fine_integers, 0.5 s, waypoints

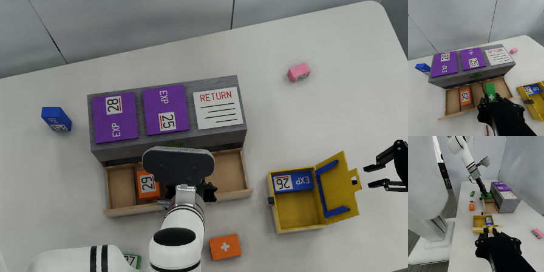R 288 -291 158, 5 75 -66, 100 -7 0, 21. L 357 15 101, 48 -14 -87, -29 -96 0, 28. Camera 164 37 900, 33 -7 -94, -22 -98 0
28790,-29052,15797,-17793,-16624,-8065,2097,35658,1530,10131,29363,-4306,7909,2786

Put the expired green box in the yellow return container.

28787,-29050,15792,-17801,-16629,-8067,2147,28517,-6106,12716,25941,-11727,6908,2198
